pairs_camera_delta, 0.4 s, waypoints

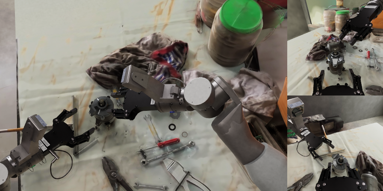R -77 21 967, -83 7 55, 19 -89 40, 40. L -169 72 1011, 72 -48 51, 67 68 -30, 69. Camera 1043, 0 -41 -91

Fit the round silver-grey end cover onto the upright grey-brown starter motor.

done
